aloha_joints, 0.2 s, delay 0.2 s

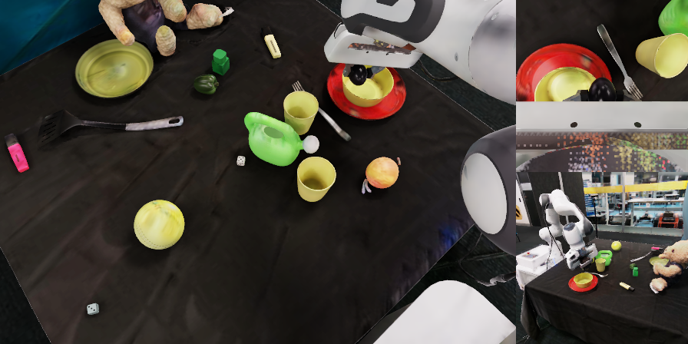R joints -14 19 -20 -108 26 122 29, 542 -297 113, 11 23 -97, 50 83 25, 38. Camera 244 245 761, 35 -30 -89, -64 -77 1
[-0.252, 0.332, -0.341, -1.879, 0.454, 2.132, 0.502, 0.48]

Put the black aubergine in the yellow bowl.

[-0.292, 0.435, -0.336, -1.804, 0.506, 2.155, 0.418, 0.42]
